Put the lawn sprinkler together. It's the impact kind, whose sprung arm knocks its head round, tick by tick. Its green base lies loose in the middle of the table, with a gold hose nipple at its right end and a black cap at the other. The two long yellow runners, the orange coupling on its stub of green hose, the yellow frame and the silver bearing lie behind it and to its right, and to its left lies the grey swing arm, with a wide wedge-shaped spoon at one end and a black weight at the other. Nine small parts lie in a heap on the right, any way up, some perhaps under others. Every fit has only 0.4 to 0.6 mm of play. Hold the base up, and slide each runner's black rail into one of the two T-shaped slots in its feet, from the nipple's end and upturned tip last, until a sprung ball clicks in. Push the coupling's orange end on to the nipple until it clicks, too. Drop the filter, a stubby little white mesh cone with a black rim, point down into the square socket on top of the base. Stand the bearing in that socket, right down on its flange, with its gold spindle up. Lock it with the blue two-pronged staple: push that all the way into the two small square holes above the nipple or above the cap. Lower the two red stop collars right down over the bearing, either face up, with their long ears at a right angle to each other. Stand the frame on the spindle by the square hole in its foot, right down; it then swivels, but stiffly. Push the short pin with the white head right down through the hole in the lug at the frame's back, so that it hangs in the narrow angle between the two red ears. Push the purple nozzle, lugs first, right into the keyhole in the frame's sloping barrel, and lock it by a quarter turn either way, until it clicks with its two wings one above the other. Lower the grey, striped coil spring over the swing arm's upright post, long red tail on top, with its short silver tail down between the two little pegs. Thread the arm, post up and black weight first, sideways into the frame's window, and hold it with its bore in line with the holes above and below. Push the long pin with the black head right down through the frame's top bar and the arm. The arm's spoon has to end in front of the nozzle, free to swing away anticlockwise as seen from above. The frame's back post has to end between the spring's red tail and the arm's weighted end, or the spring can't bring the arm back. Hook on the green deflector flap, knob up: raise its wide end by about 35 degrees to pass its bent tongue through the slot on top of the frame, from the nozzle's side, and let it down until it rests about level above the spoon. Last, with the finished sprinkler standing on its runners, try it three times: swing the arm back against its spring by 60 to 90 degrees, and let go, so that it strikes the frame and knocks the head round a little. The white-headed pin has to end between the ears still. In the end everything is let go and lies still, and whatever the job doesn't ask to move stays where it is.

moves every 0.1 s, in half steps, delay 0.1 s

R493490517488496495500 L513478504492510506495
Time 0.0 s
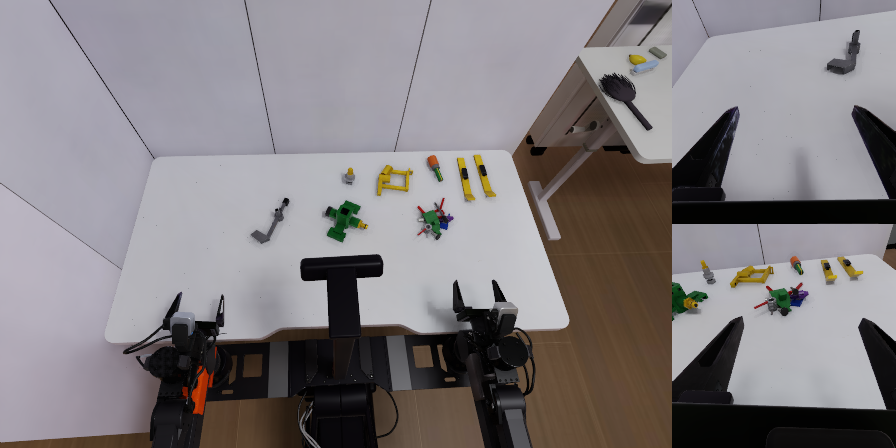C561 R589700324497502600599513503093 L426705318501514599599510498093

R487478536478492487500 L528454510484522513495
R480480571461488482500 L542426526476534519489
R476488598450484481500 L555414537470544524491
R474514617445482481500 L560414555470548524487
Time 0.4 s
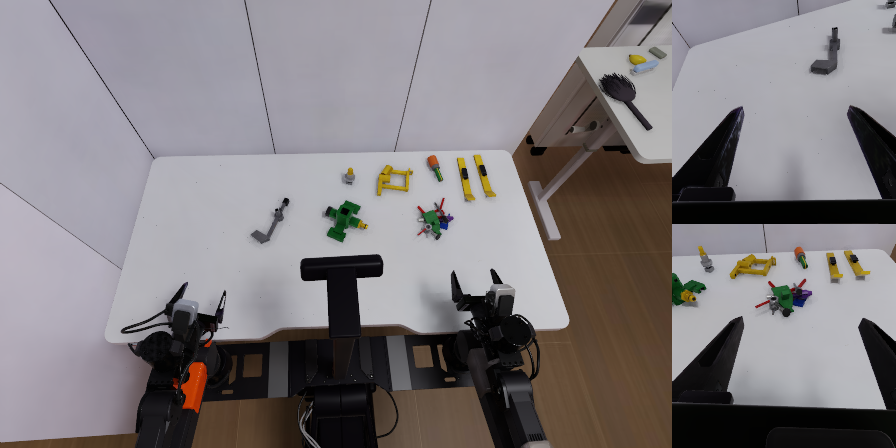C561 R587696331492515599600506507093 L432696321515526595596520480083

R483528633443484482500 L557416567471546522491
R485552638444482484500 L563432580472550519488
R486570644445482485500 L570440588474554515492
R489592641447482489500 L564460598475548513492
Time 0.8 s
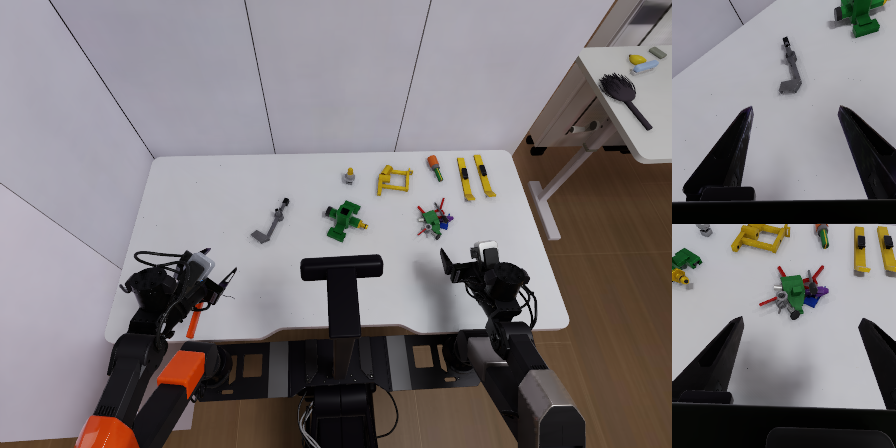C561 R583698348485539591599499516093 L444681333540547579579527445068

R490608633448482491500 L565472601479546511495
R494608611456484493500 L570490601480548508500
R497600587464488496500 L574502601480548506500
R502568548477494498500 L573520599481546503500
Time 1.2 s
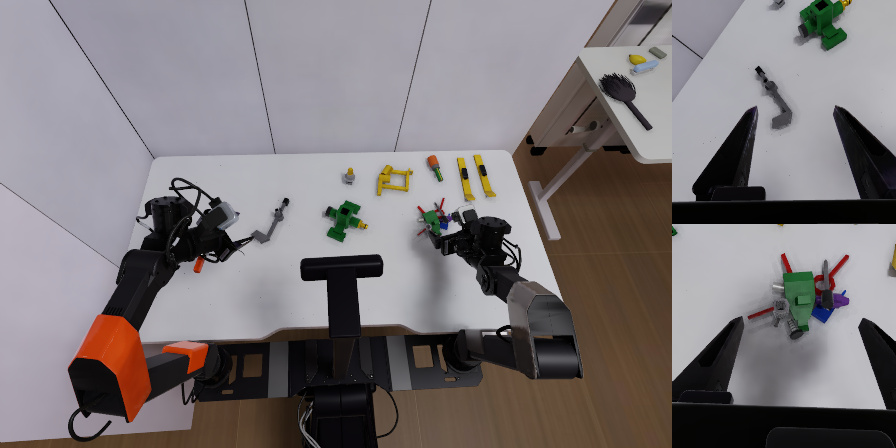C561 R581711367479559578596499527093 L456677351557560556554523419062

R504532516488498499500 L576532596484544499500
R503504505 L575546590486542498500
R503496505 L577556584485542497500
R503494505 L576568573486540494500
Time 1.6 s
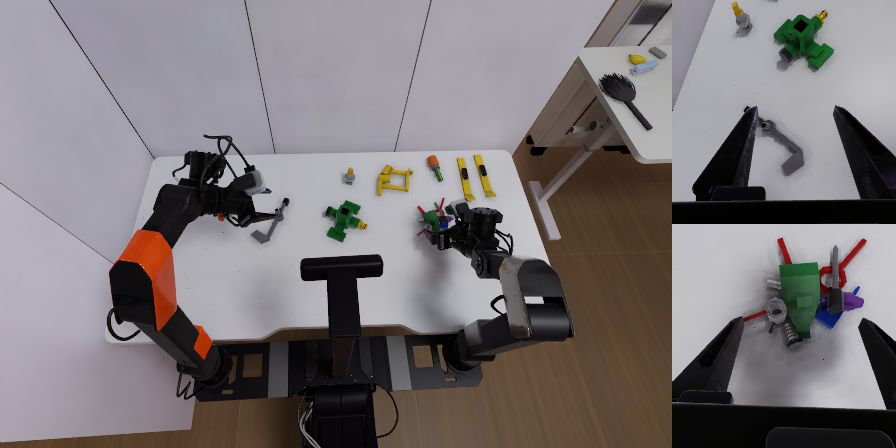C561 R581717371478565572596501528093 L470683369571564531527515405062

R502494504 L574578570486538494500
R504496503 L572588557486536491500
L573592550487534488500
L567600535487532488500
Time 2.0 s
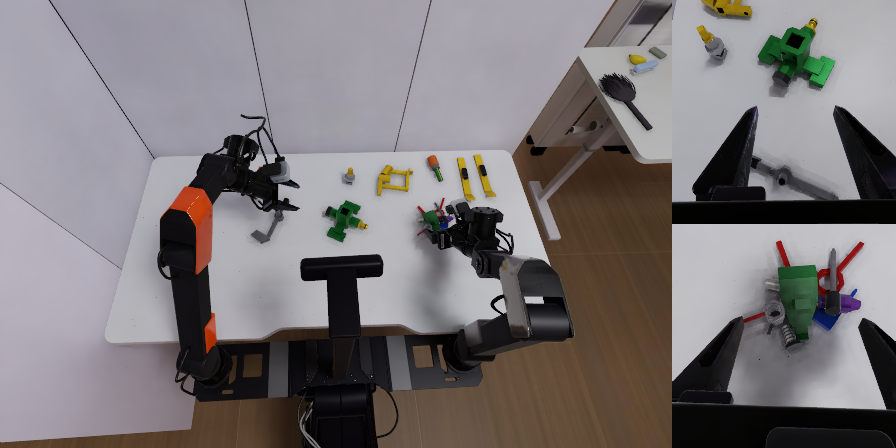C561 R581717371478565573596501528093 L484697381579561506502507400062

L566604529489530488500
L554592517490524489500
L544578511491520491500
L525542505495510494500
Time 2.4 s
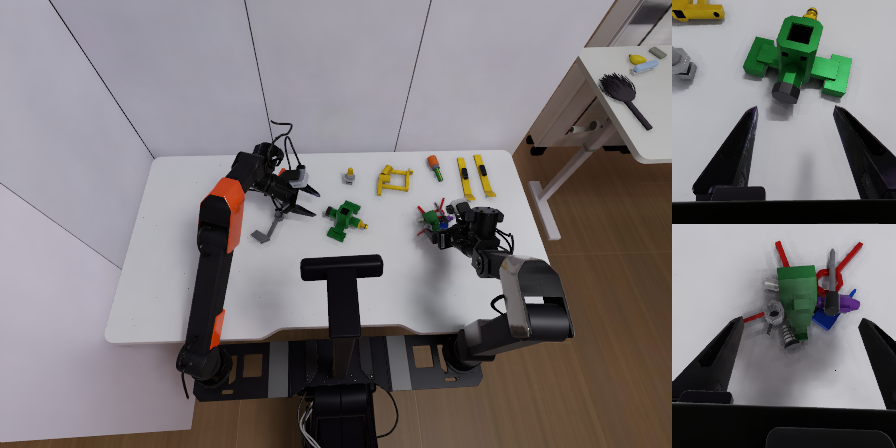C561 R581716371478565573596501528093 L495716385582555487484501401062

L513514503
L505496497
L504492498
L504494498
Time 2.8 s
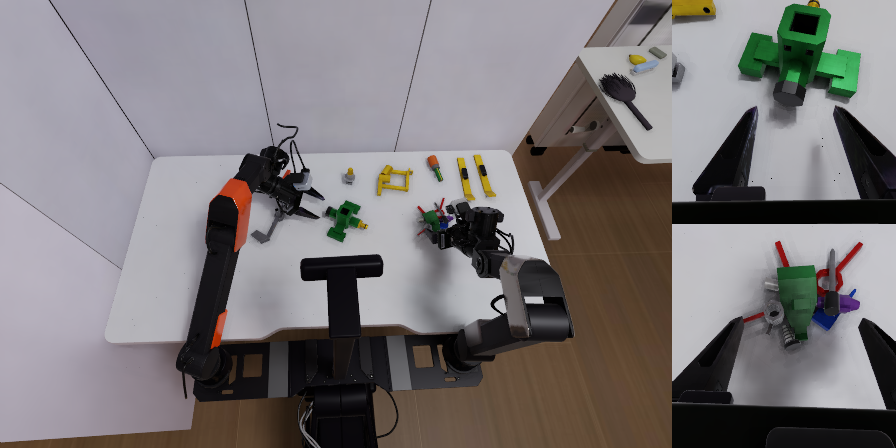C561 R581716371478565573596501528093 L496719386583554484481500402062

L504496498
L504498498
hold
hold
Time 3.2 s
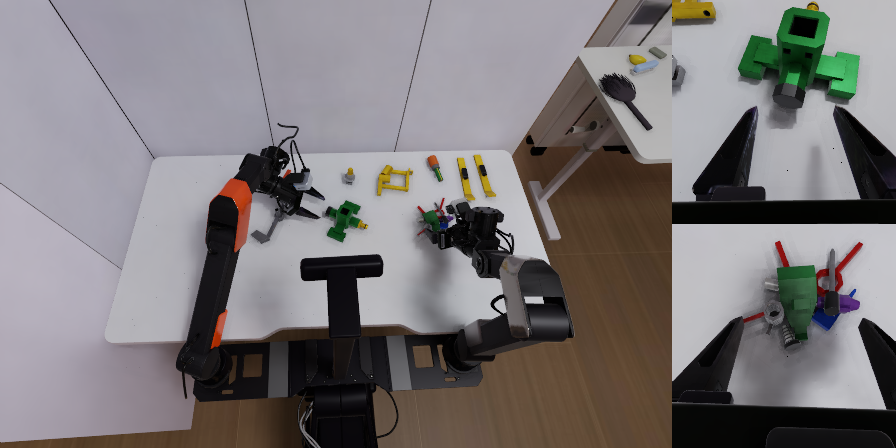C561 R581716371478565573596501528093 L497719386583553484481500402062

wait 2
R510486520503506501485 L510506497
R522472538505510502485 L520512494
R541452562507514501469 L528522485
R554442575508520503476 L533526481496500502500
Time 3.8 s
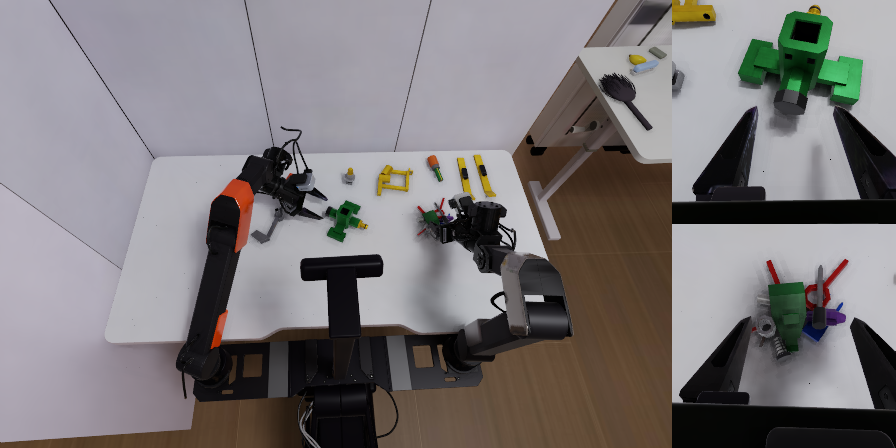C561 R583712376480563575597500526075 L499720386584553484481501402062

R562446581510522502467 L519518472
R564462577510520502478 L504508469
R565518570505518502488 L491500464
R566562567505518502500 L487500462
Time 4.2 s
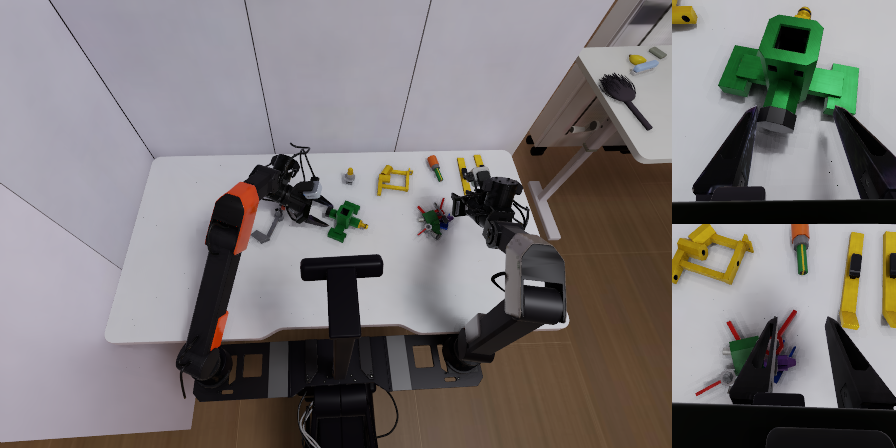C561 R594702391489555582599499514037 L503723381583553484481500402062

R567602556501518502500 L487500466
R568622544497520504500 L490502471
R559612528496518505500 L493500490
R548598516496514502500 L492498506
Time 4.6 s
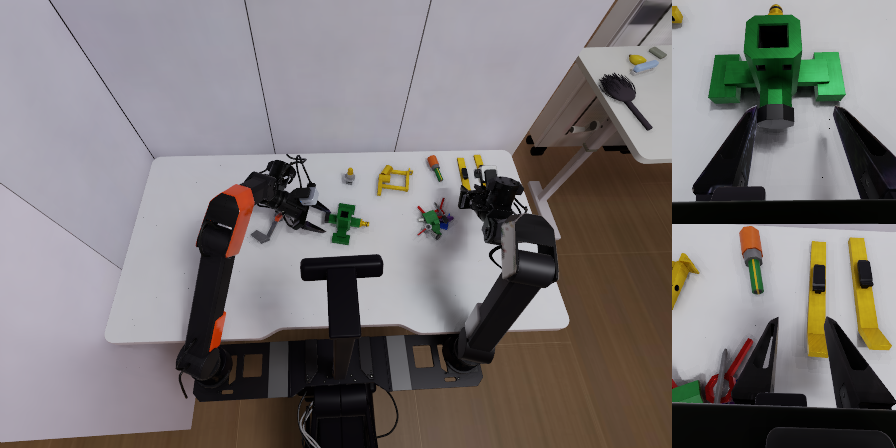C561 R606714402498549587600499503036 L501722376584553484481500402062

R527564504496508502500 L509490513501500506500
R511538499495504503500 L527480518505500509500
R503518496495502503500 L539476509505500511492
R501506497 L543478500505500509492
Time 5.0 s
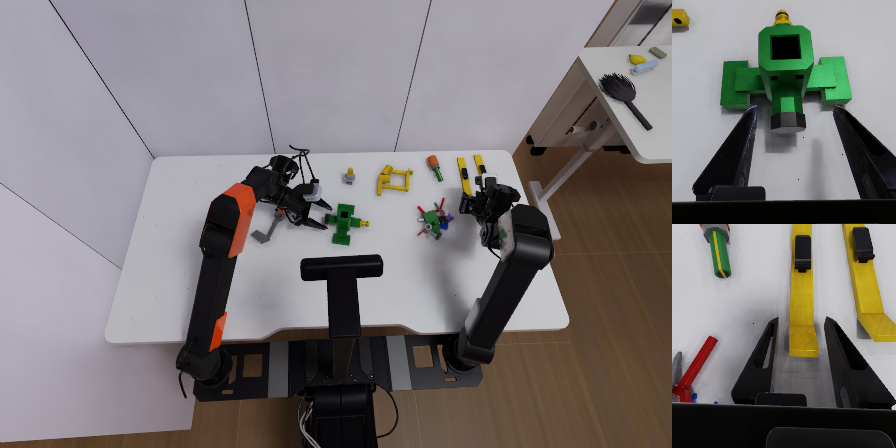C561 R610724404501550586600500499036 L503720378581556485482500402060

R501504497 L526488498503500505495
L511498499
hold
L498504501
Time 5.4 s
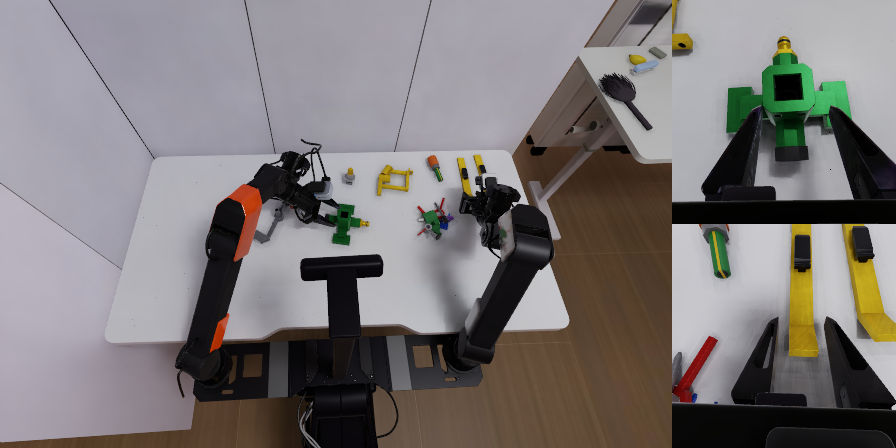C561 R610724404501550586600500499036 L508717377580559485481501402054

L496504502
L496504502
L498504501
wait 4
R500504513 L509508504500496500500
R499510525502500499500 L517516507499492498500
